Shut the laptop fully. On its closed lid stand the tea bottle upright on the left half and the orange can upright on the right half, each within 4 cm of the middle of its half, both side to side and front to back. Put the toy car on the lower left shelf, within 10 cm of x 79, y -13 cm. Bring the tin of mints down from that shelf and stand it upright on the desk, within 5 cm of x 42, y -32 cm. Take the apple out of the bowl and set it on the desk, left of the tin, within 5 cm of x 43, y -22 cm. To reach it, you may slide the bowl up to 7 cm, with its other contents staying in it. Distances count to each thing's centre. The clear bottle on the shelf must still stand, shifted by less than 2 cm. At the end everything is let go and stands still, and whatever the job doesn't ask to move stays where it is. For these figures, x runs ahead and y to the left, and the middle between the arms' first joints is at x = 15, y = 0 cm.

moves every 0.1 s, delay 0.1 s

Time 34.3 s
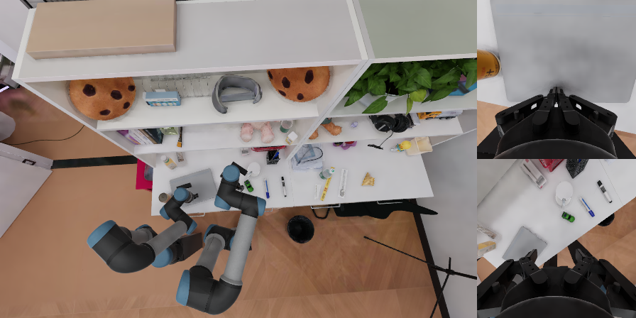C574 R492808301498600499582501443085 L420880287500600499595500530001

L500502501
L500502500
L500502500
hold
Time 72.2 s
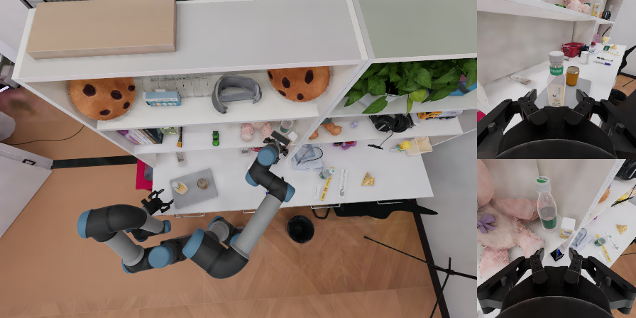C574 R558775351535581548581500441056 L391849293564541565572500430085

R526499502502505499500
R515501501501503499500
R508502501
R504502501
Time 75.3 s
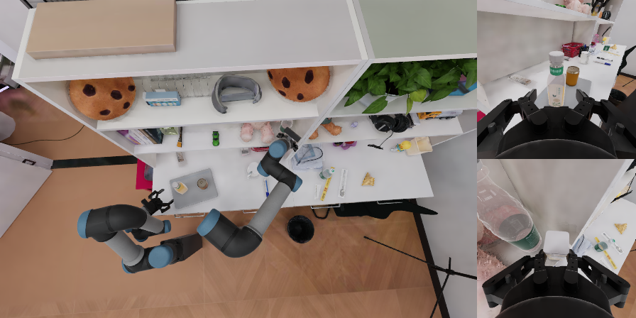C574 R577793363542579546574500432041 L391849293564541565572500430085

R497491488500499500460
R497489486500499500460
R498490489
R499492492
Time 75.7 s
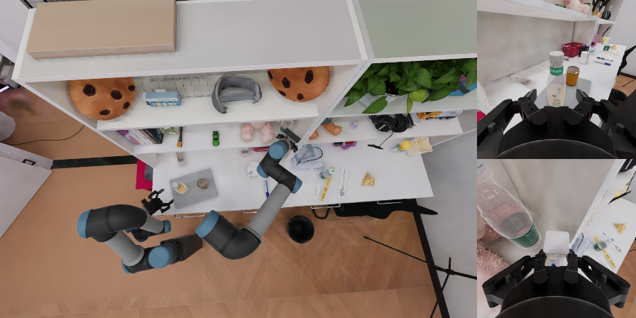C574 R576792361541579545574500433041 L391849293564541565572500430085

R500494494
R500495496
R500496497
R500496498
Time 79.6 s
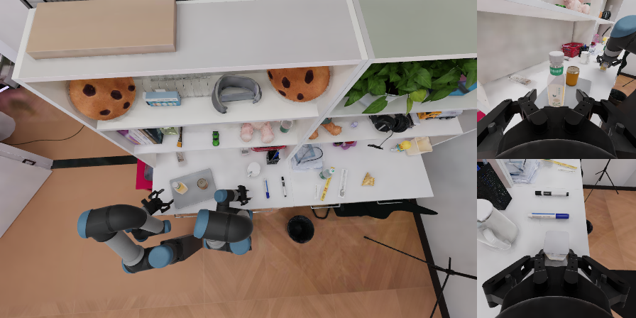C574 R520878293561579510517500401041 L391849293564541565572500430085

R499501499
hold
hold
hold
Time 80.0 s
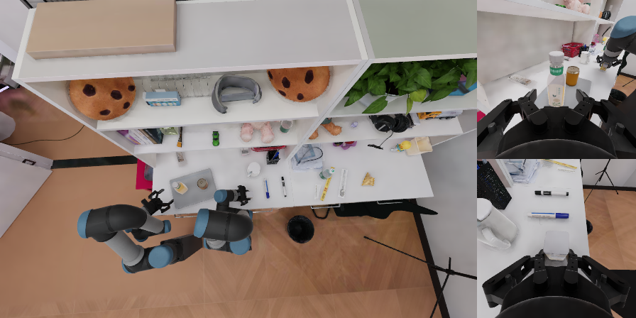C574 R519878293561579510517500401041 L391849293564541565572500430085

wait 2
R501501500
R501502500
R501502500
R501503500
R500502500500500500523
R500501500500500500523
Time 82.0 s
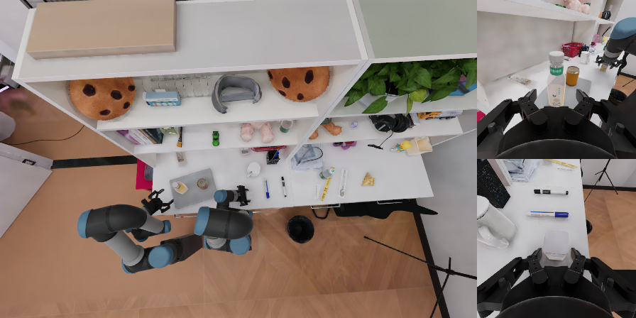C574 R519879293561579510517499401065 L391849293564541565572500430085

R486461499
R482447498
R495444503501500502521
R508445508500499503521
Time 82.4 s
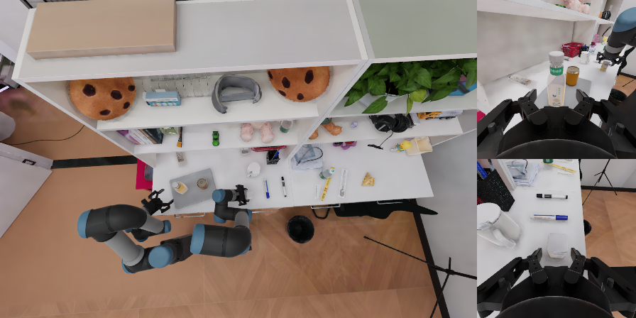C574 R517871293561579510517499401065 L391849293564541565572500430085

R534449518500499504521
R556453527499499505521
R574455534499499506512
R586456538499499507500
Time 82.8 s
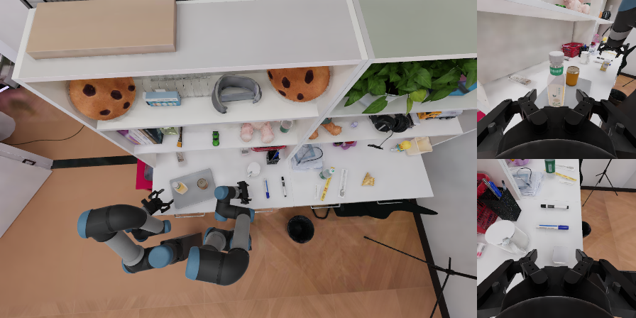C574 R522859297558581510517500401085 L391849293564541565572500430085

R593456540499498507500
R597457541499498507500
R600458542499497507500
R601460542499496507500
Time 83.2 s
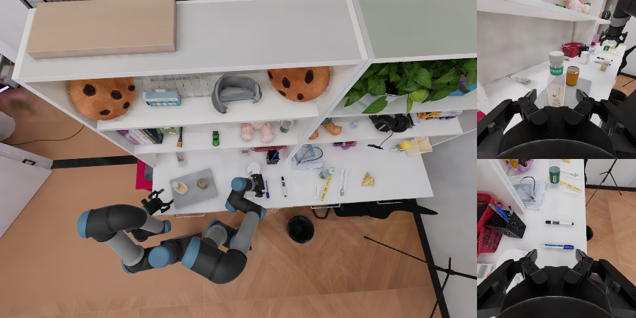C574 R544848306553584510518500402085 L391849293564541565572500430085

R602462542499495507500
R602464542499494507500
R603467542498493507500
R603469542498492506500
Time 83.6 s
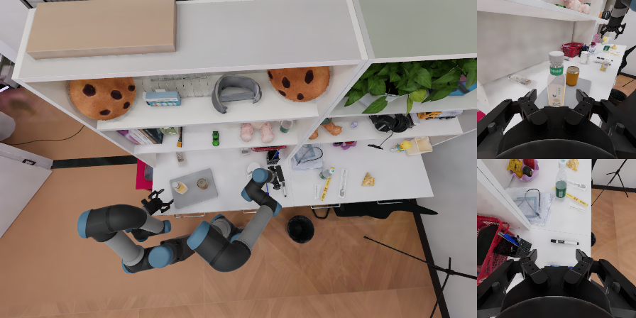C574 R568838317548587511522500402085 L391849293564541565572500430085

R604472541498491506500
R605475541498490506500
R606479540498488505500
R607482540498486505500
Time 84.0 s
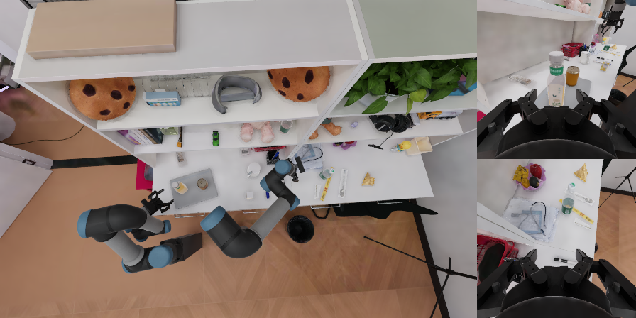C574 R592831327542590513529500404085 L391849293564541565572500430085

R608488539499482504500
R608493539499480504500
R609502537499475502500
R609510536499472501500
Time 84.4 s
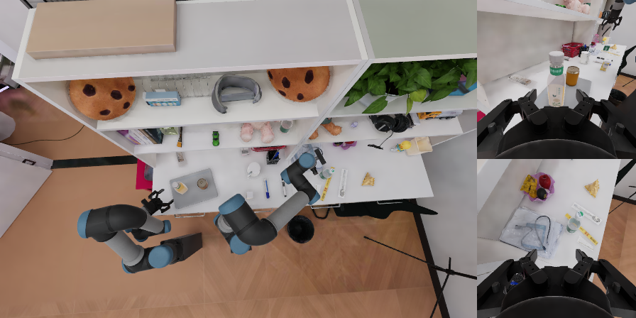C574 R618827337537591517542500409085 L391849293564541565572500430085

R607524532500466500500
R605535528501461499500
R600548525503457497500
R597557522505454496500
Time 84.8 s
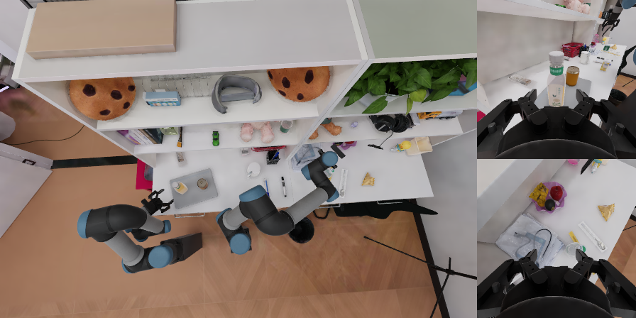C574 R643830345531591526565500424085 L391849293564541565572500430085

R594562525507455496500
R592563529508458495500
R586558535509466495500
R580553540510474495500
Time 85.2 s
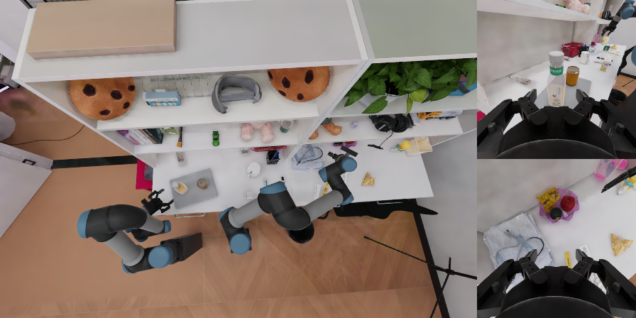C574 R666843351521589541588500453085 L391849293564541565572500430085

R571544544511484496500
R563536547511492496500
R555528551511501496500
R549522554511507496500
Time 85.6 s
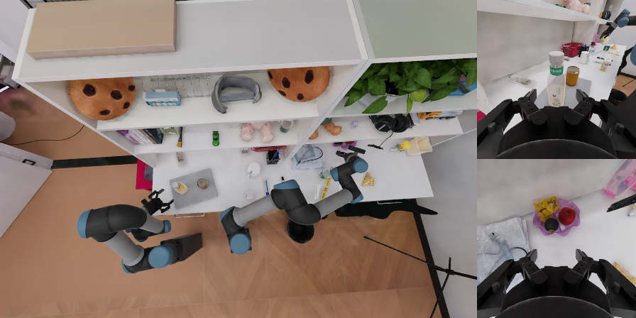C574 R682852360517585550595500468085 L391849293564541565572500430085

R543516558511514496500
R538511561511519496500
R529507554509519496500
R522505546508518497500
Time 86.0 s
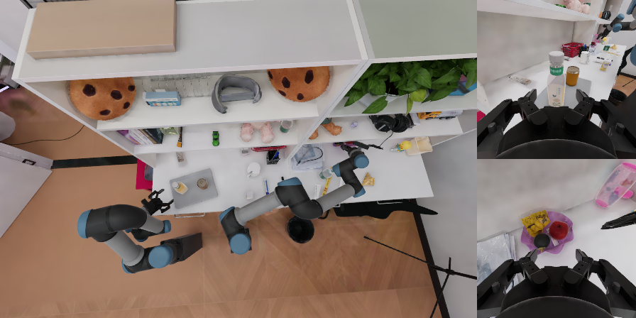C574 R695856373524579556592500461085 L391849293564541565572500430085

R513505532505513498500
R507505520503508499500
R503505511502505499500
R501506506
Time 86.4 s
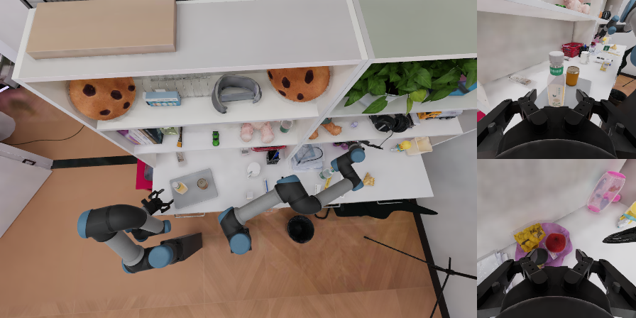C574 R700856383534575557586500449085 L391849293564541565572500430085

R500506503
R500506502
R500506501
R499505501
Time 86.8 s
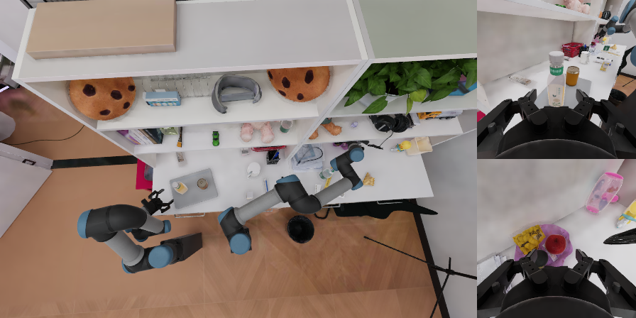C574 R700856384536574557585500447085 L391849293564541565572500430085

R500503500
hold
hold
hold
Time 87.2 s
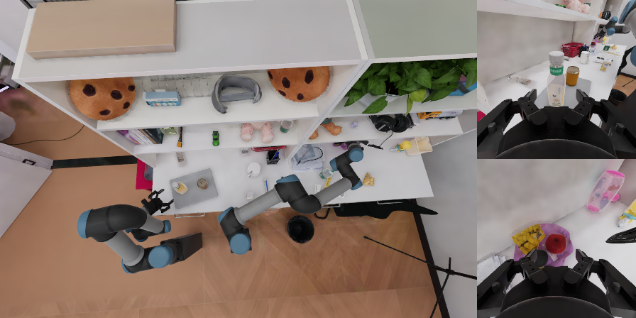C574 R700858385536574557584500446085 L391849293564541565572500430085

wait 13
R502503504
R505507507500501501500
R507512511499502501500
R508518513499503502500
R507521515499504502500
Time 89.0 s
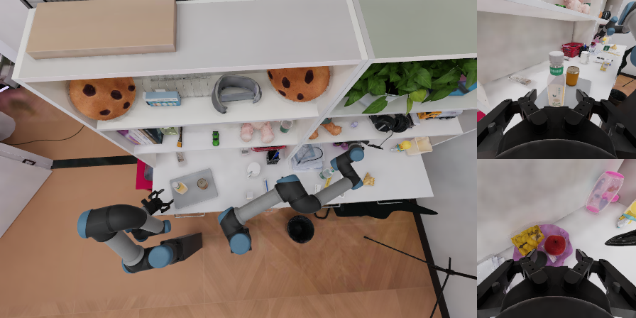C574 R701857385536574557584500446085 L391849293564541565572500430085

R507522515499504501500
R506522514500504501500
R505521513500503501500
R504520513500504501500
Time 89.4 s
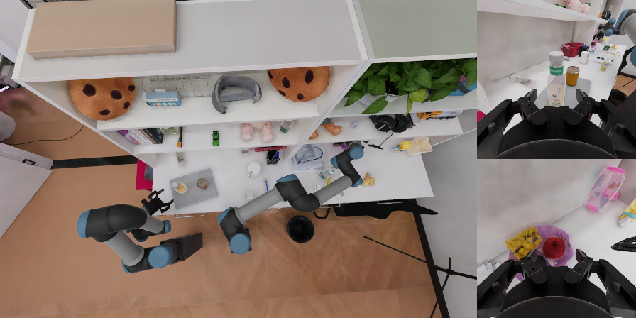C574 R704861389538574555582500443085 L391849293564541565572500430085

R503519512500504500500
R503520513501504500500
R503522514502505499500
R503523515503504498500
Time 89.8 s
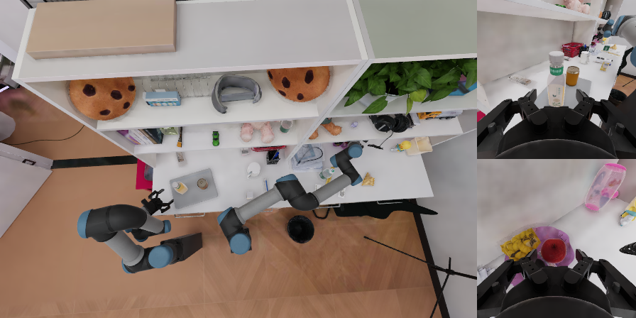C574 R706864391540574555581501441085 L391849293564541565572500430085

R503524515504504498500
R502523514505503497500
R502523514505502497500
R501521513505501498500
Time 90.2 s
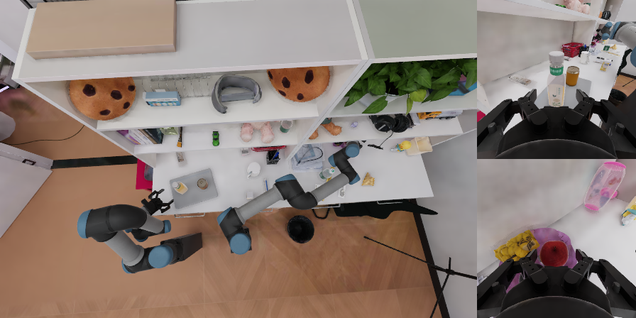C574 R707868394543571556579501438085 L391849293564541565572500430085

R500520512505501498500
R499518510504501499500
R499516509504500499500
R498514507
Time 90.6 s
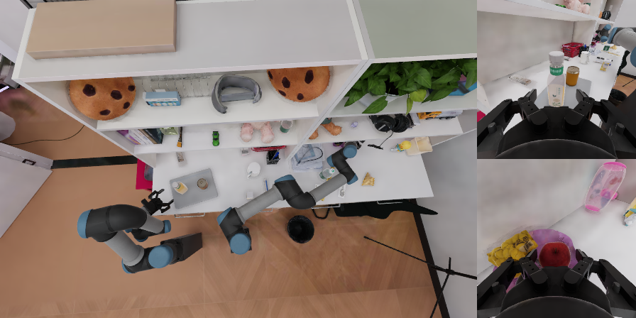C574 R708871396545568558578502437085 L391849293564541565572500430085

R498511505
R497510504
R497509503
R497508502500500501460
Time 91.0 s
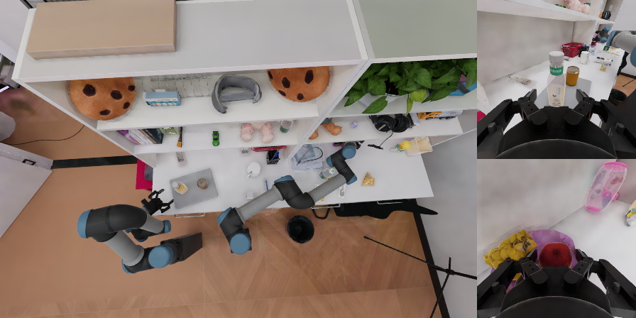C574 R708872397546566560578502437085 L391849293564541565572500430085

R497507502500500501460
R497506501499500500460
R497505501
R496498497497500501460
